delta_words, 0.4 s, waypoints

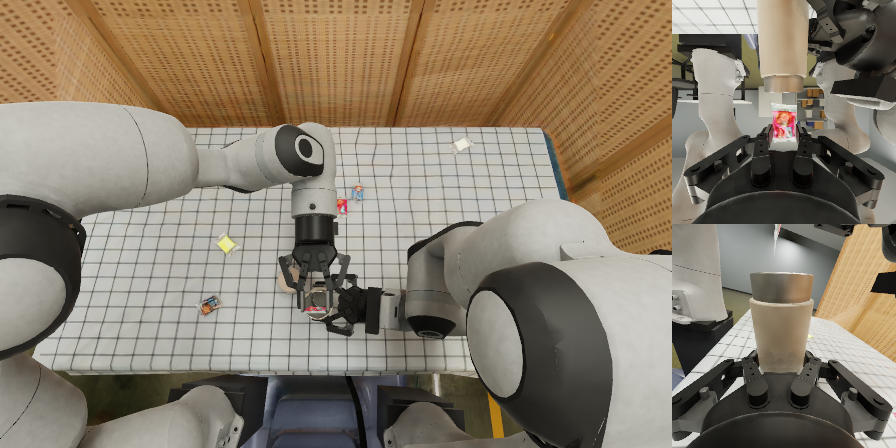R -52 770 109, -96 23 14, 9 -22 97, 60. L -44 606 84, 2 21 -98, 100 0 2, 36. Camera 854, -1 93 36, 100 1 0

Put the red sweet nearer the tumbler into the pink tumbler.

R right 0 tipaway 0 close 40 L down 2 away 2 tipaway 0 close 36
